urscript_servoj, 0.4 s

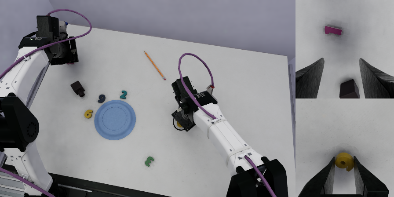R joints 30 120 92 -56 11 69, 354 -100 41, 19 -13 -97, 64 77 2, 33. L joints 10 128 111 -41 -7 -7, 521 416 80, 50 21 -84, 33 -94 -3, 58. Camera 145 1 779, 36 7 -93, 19 -98 0
servoj([0.5292, 2.0891, 1.6074, -0.9845, 0.1891, 1.2101]) # right
rq_move(163) # right
servoj([0.1675, 2.2366, 1.9305, -0.7116, -0.1222, -0.1158]) # left
rq_move(96) # left

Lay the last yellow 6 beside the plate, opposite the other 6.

servoj([0.6729, 2.2176, 1.8453, -1.1784, 0.2490, 1.5093]) # right
rq_move(255) # right
servoj([0.2395, 2.4424, 2.2002, -0.8119, 0.0340, 0.0950]) # left
rq_move(95) # left
